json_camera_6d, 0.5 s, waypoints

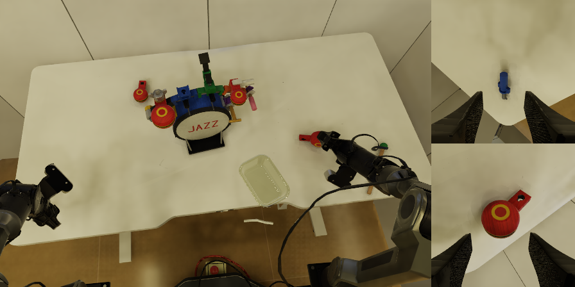R 324 -7 893, -23 -37 90, -83 -40 -38, 66. L -443 162 809, -31 26 92, 69 72 2, 47. Camera 868, -1 -43 -90
{"right": {"position": [0.324, -0.007, 0.893], "rotation": [-0.502, 0.837, 0.216, -0.833, -0.401, -0.381], "gripper": 0.066}, "left": {"position": [-0.443, 0.162, 0.809], "rotation": [0.655, -0.641, 0.401, 0.691, 0.722, 0.025], "gripper": 0.047}}

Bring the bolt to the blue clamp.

{"right": {"position": [0.324, -0.007, 0.893], "rotation": [-0.502, 0.837, 0.216, -0.833, -0.401, -0.381], "gripper": 0.066}, "left": {"position": [-0.449, 0.162, 0.847], "rotation": [0.560, -0.450, 0.696, 0.707, 0.697, -0.118], "gripper": 0.032}}
